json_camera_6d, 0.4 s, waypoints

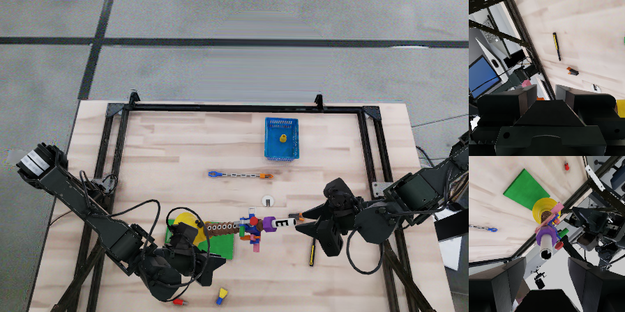R 157 148 747, -82 19 54, -45 39 -81, 50. L -38 249 796, 84 12 52, -53 -1 85, 22. Camera 1045, 0 -42 -91
{"right": {"position": [0.157, 0.148, 0.747], "rotation": [0.361, 0.903, 0.231, -0.445, 0.385, -0.808], "gripper": 0.050}, "left": {"position": [-0.038, 0.249, 0.796], "rotation": [-0.106, 0.993, -0.056, -0.527, -0.008, 0.850], "gripper": 0.022}}

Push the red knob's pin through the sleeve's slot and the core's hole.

{"right": {"position": [0.157, 0.148, 0.747], "rotation": [0.362, 0.903, 0.231, -0.446, 0.385, -0.808], "gripper": 0.051}, "left": {"position": [-0.100, 0.339, 0.849], "rotation": [-0.538, 0.773, 0.335, -0.350, -0.567, 0.745], "gripper": 0.023}}
